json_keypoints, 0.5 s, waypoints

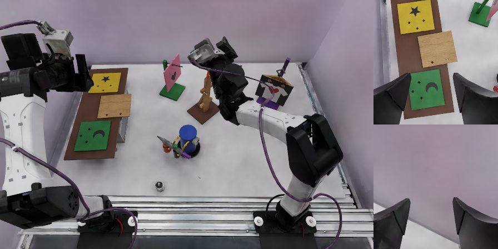R 492 -72 352, 93 21 31, -4 -78 62, 64. L 348 352 339, 81 -7 -58, -8 -100 1, 64. Camera -133 7 827, 54 2 -84, 1 -100 -3
{"right": {"points": [380.4, -97.1, 314.6, 493.2, -39.6, 326.0, 490.2, -105.2, 378.1]}, "left": {"points": [250.3, 361.4, 407.8, 344.5, 310.5, 339.1, 351.5, 394.3, 338.1]}}

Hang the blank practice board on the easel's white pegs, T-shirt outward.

{"right": {"points": [397.7, 0.0, 279.2, 482.6, 86.9, 241.5, 493.9, 70.5, 323.5]}, "left": {"points": [250.4, 361.6, 407.5, 344.6, 311.0, 338.8, 351.5, 394.3, 337.8]}}
